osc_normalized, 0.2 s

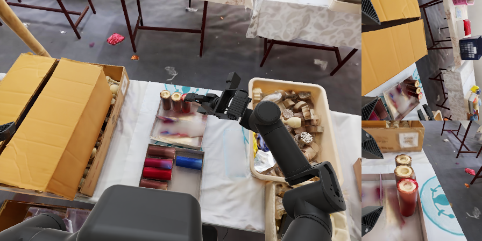R 557 -10 157, 31 64 -70, -6 -72 -69, 78. L 266 435 446, 75 -32 -58, -39 -92 1, 108. Camera 99 -52 923, 44 9 -89, 20 -98 0

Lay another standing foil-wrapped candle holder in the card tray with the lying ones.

[0.053, -0.008, -0.004, -0.032, -0.188, 0.146, -0.45, 0.000, 0.000, 0.000, 0.000, 0.000, 0.000, -1.00]
